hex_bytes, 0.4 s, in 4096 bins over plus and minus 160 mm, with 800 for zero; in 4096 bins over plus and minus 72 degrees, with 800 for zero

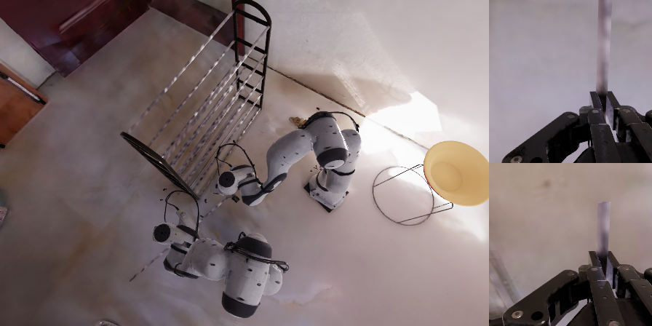R -76 1346 280, 0 100 1, 66 1 -75, 12. L -324 1337 62, -1 100 1, 66 1 -75, 11. Camera 1456, 0 95 33, 100 0 0

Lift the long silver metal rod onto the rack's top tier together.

9B07933A682C7F67E8FFF9B37D339A82A7FA7E7FEF
